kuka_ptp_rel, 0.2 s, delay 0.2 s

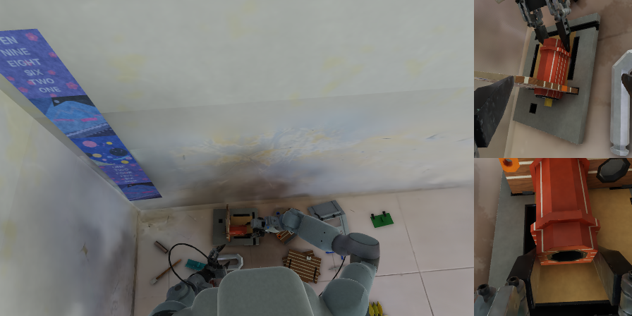R joints -30 57 -53 62 21 7 -31, 365 -20 29, 5 70 -71, 100 -7 1, 44. L joints 99 -53 -6 -105 42 -7 6, 246 77 144, 58 -59 -56, -76 -15 -63, 88. Camera 64 36 1572, 41 -3 -91, -8 -100 -1

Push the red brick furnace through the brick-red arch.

R: PTP_REL {A1 0.09, A2 0.72, A3 -0.01, A4 -0.17, A5 -0.05, A6 -0.52, A7 0.17}
R: GRIP(0.0)
L: GRIP(88.2)
